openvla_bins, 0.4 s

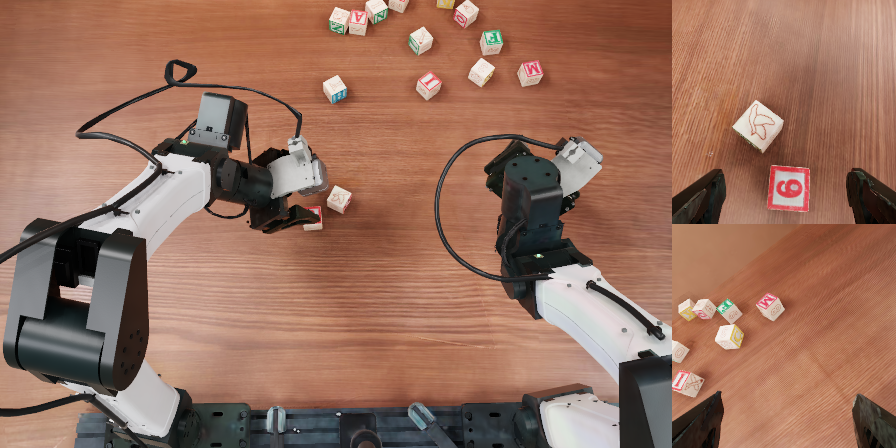R 285 -95 809, 34 -65 68, 78 60 18, 68. L -41 -36 845, 71 16 69, 15 92 -36, 60. Camera 876, -1 -31 -95

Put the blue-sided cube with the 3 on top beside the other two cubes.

118 101 152 99 132 131 186 116 131 119 125 116 104 169
